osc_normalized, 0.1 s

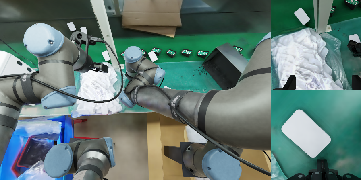R 415 38 13, -1 0 -100, -67 -74 1, 3. L 381 207 256, 34 -6 -94, -17 -99 0, 88. Camera 75 1 765, 37 3 -93, 3 -100 -2

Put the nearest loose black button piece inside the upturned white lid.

[0.000, -0.001, 0.082, 0.000, 0.000, 0.000, 1.00, 0.000, 0.000, 0.000, 0.000, 0.000, 0.000, -1.00]
